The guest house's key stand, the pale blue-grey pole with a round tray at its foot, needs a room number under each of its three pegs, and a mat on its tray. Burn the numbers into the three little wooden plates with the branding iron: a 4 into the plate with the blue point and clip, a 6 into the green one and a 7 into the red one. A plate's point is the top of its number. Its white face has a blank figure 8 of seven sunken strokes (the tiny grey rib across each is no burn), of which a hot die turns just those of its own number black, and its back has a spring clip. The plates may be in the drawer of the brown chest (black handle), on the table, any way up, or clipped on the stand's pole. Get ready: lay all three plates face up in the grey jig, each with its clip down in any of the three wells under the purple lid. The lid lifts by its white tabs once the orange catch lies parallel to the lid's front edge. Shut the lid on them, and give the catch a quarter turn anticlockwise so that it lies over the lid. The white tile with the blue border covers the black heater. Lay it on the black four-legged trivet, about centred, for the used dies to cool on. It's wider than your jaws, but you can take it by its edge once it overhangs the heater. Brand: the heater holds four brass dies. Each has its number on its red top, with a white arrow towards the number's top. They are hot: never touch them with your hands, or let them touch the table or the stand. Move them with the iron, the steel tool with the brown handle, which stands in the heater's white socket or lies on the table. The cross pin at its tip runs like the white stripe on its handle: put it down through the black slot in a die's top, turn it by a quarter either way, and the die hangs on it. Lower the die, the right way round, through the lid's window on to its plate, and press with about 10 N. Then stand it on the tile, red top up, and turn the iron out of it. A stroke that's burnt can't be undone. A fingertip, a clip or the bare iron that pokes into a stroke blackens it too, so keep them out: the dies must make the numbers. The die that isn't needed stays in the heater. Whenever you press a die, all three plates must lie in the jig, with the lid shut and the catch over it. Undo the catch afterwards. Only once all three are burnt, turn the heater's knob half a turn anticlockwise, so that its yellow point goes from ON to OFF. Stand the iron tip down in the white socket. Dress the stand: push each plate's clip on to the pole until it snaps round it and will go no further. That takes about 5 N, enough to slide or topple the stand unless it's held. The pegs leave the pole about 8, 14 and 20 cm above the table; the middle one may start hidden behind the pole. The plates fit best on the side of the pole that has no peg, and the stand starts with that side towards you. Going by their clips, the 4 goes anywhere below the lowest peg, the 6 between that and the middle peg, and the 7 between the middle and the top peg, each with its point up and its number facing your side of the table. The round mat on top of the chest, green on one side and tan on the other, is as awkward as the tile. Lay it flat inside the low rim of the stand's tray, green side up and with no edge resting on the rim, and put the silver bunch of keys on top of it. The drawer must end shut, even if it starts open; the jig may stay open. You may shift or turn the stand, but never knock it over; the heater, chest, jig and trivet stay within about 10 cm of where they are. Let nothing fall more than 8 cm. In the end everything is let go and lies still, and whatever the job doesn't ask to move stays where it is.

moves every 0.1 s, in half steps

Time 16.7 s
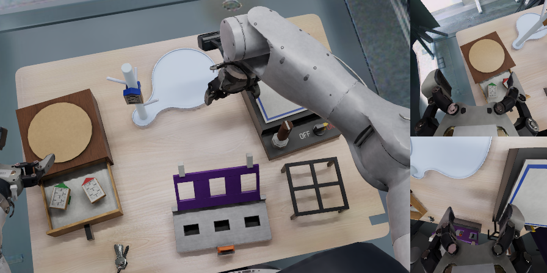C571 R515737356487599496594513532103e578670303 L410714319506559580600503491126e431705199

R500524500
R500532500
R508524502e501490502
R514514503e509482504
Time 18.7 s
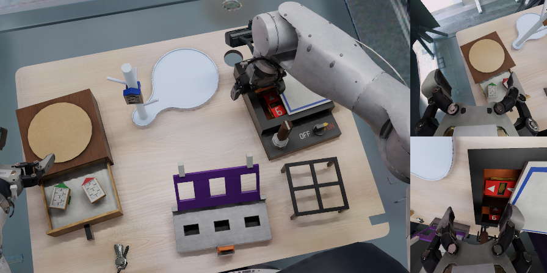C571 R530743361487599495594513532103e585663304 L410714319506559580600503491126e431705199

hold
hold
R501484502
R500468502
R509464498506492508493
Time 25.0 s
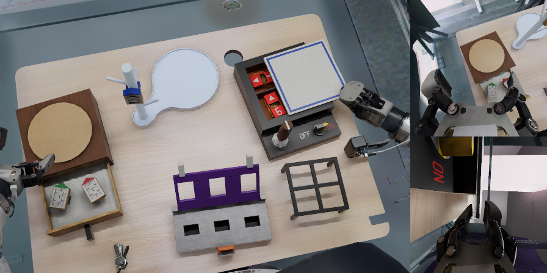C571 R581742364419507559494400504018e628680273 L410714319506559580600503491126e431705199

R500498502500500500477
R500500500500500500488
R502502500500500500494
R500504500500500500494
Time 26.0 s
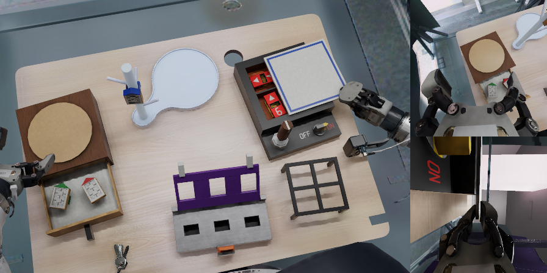C571 R581742364420506559495400503007e628680272 L410715318505560580600503491125e430705199

R500484500 L507516487485500500490
R508470484 L516528477475502502472
R518464470 L521534472468502502477
R528466456 L521532474470502503464
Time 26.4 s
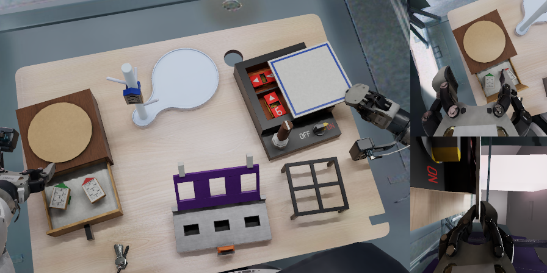C571 R584737359419507559494400504007e633674268 L412722313505574567600502491092e427704200

R531472444 L518526480477502502475e456478501
R532480438 L515524481479502503486e445470498
R530484438 L512528476474504504476
R528484437 L517530475475504502478
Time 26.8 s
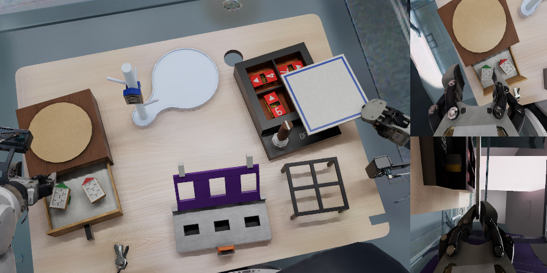C571 R590733347419507559494400503007e640667261 L415727308504585553599501489059e419700201

R528484437 L515526481477502502486e458474512
R523488434 L516528479475500502500e449466512
R518490430 L510530476474502504500
R515492434 L514528477477502502500
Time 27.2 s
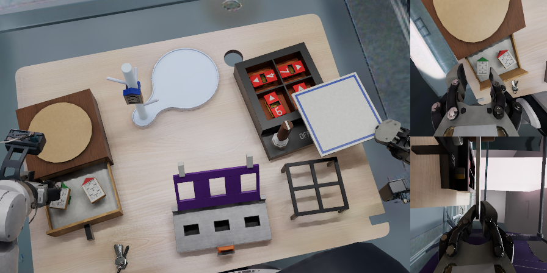C571 R595731334419506559494400503007e644660254 L419733303504593537599500489051e412695204

R511494433 L513524481479502501500e448456518
R505494431495500497494 L509524482479502503500e444448519
R501498455500500500494 L501514490489502503500
R503496457 L505514489489502501500
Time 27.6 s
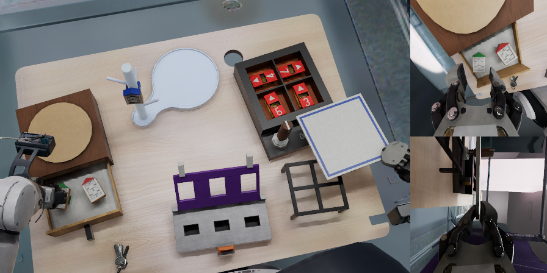C571 R596731322419510558492401506007e646655247 L420736300503596526599500488051e404688207

R500494444507502504494 L504510493492500500500e477474511
R498496425505502505494e508518405 L500504498e471468507
R491498415504502507494e505520400 L494500500
R472504425502502507494e499522415
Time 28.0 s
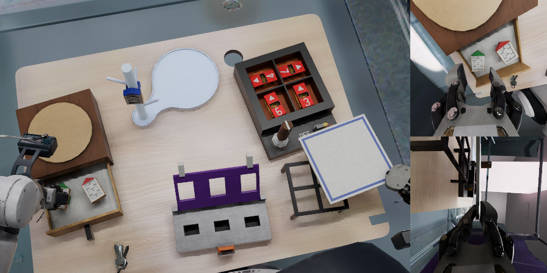C571 R596732308419509558493400505007e647657233 L421737300503597524599499488051e401683209

R461510441 Le479470503
R467506461 Le472462505
R462514470e492524465 L494500499
R461516482e490532465
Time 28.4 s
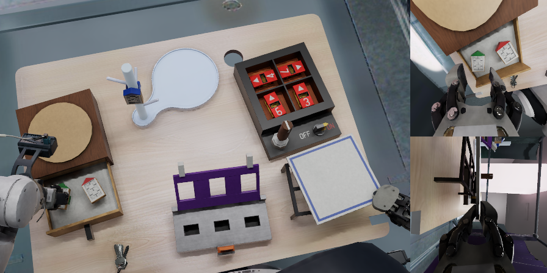C571 R589735299419509558493400505007e646660225 L421737300503597524599499488051e397679209

R462514488 Le482472506
R469510492 Le478464507
R481504493e488526466 L494500499
R486506497e482534456
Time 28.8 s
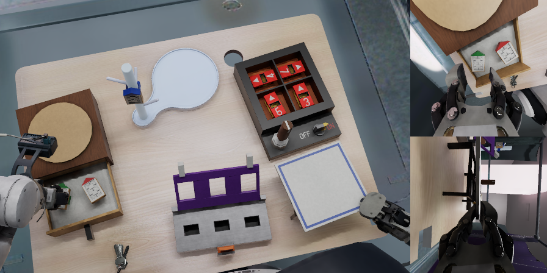C571 R584738297419509558493400505007e644665220 L421737300503597524599499488051e395674210

R489506501
R489508503 Le486474507
R492510500e481532468 Le483468508
R496506501e477534459 L496500499
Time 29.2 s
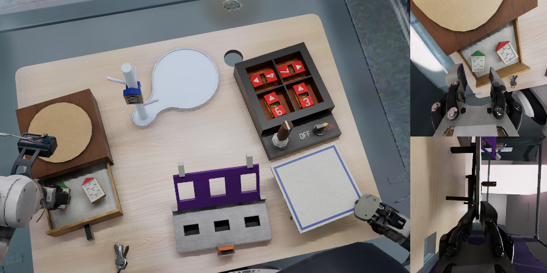C571 R582740296419508558494400505007e642670216 L421737300503597524599499488051e393671211

R499506504
R502508507
R501512502e479530476 Le493482504
R500512500e473532466 Le490478506
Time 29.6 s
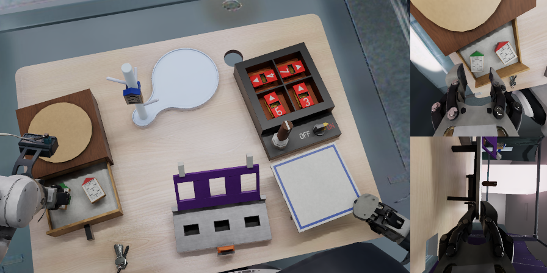C571 R581741297419507558494400504007e638675211 L421737300504597524599499488051e392670211

R501506502
R501502502
hold
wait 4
R501502502500502500518
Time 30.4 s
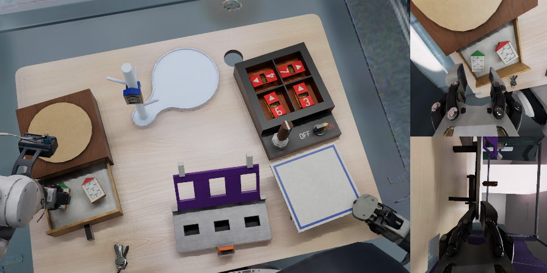C571 R581742297419507558494400504008e636677209 L421737300503597524599499488051e391668212

R502502500500502500518
R500500500500500500514
hold
hold
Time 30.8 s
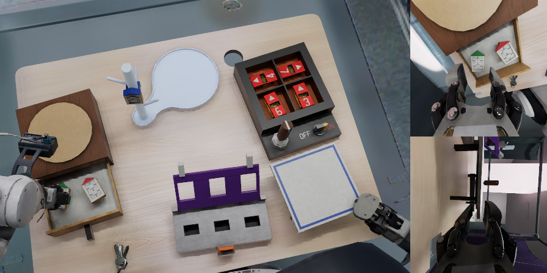C571 R582743297420507559494400504023e636677209 L421737300503597524599499488051e391668211

R498496500
R498496500
hold
hold
R500496502
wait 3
R505498495 L500516502
R511498490 L500532506
R520500485e486508476 L503538505
R525500484e481512468 L504534501
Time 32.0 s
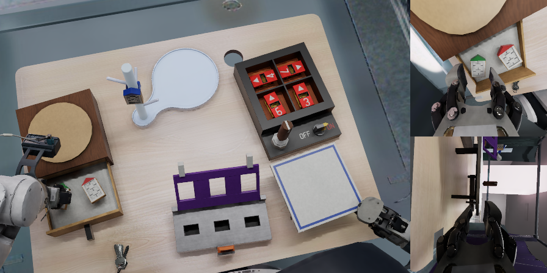C571 R584742294419507558494400504023e636677207 L421742301503597524599500488051e393670212

R526500488 L502528500
R518498492 L500524498
R515500491 L500514498498500500460e497494505
R515500491e479516476 L500506498498500500460e495490505
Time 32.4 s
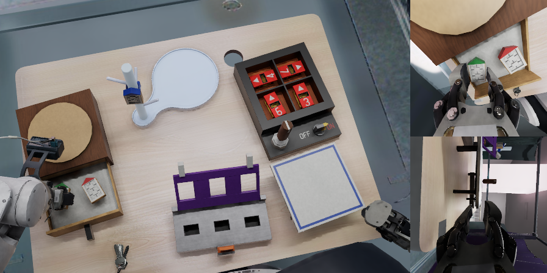C571 R587742292419507558494400504023e634677204 L421746301504597523599499488037e393671213

R515502491e474520473 L498500500500500502463
R516498496 L498500500500500500465
R514498495 L500500500500500500465
R510500494 L500500500500500500465
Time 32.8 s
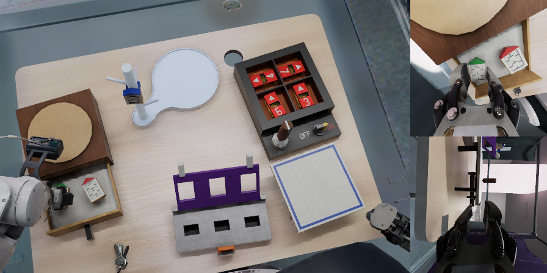C571 R590742291419507558494400504023e631679200 L421746301503597523599499489036e393670213

R505502497e485512488
Re485514488
hold
hold
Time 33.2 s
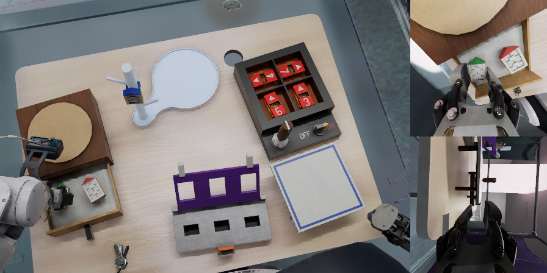C571 R590742291419507559494400504023e630681199 L421746301503597523599499489036e393670213

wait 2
L502472500
L502444499498500501490
L512448501483500502490
L523468498471498501490
